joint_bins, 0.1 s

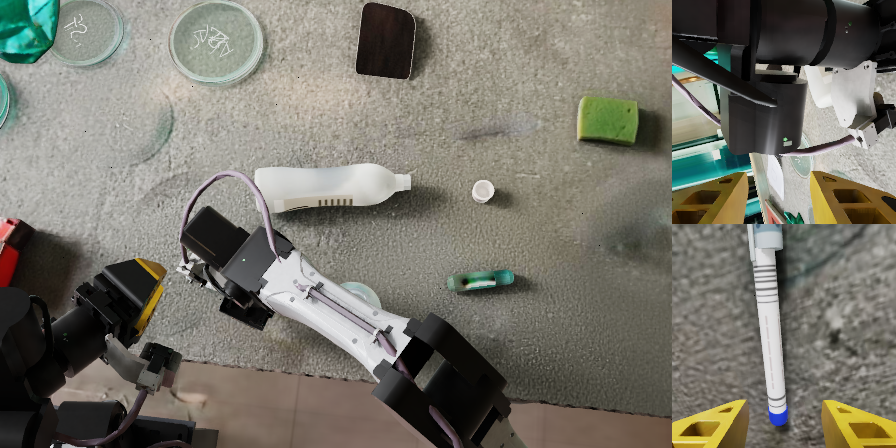R joints 59 126 99 -56 -3 -13, 220 113 34, 1 13 -99, 95 -30 -3, 36. L joints 5 26 42 -50 37 110, 186 202 244, 72 -52 -45, -39 23 -89, 32. Camera 53 -19 1049, 27 3 -96, 12 -99 0

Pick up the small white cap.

116 130 129 119 129 139 115 122 144 125 156 140 122 88
